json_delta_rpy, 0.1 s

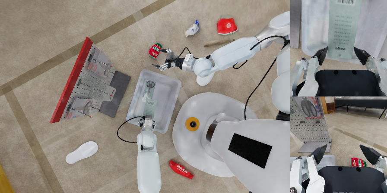R 508 -304 311, 91 0 -42, 0 -100 -1, 95. L 397 94 150, 6 -22 -97, -97 -25 0, 80. Camera 465 -18 1184, 1 -4 -100, -93 -37 0

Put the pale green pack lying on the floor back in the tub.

{"right": {"grip": 1.00}, "left": {"position": {"x": -6.4, "y": -6.4, "z": -4.2}, "rotation": {"roll": -0.1, "pitch": -0.1, "yaw": -0.3}, "grip": 0.71}}
